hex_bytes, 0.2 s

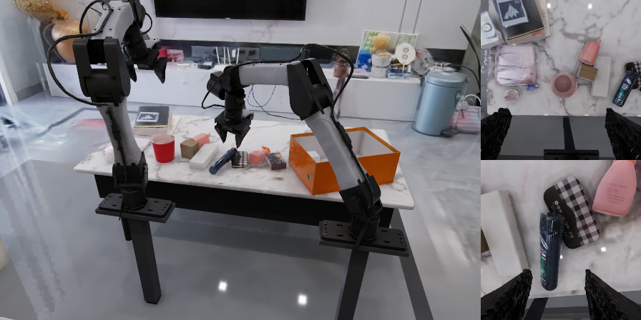R -32 498 1017, -8 97 22, 87 17 -46, 53. L -291 297 1063, 8 90 43, 98 1 -20, 94. Camera 602, 0 49 87, 100 0 0

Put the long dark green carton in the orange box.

7C27F18558097FF80E72A800800800800800800000
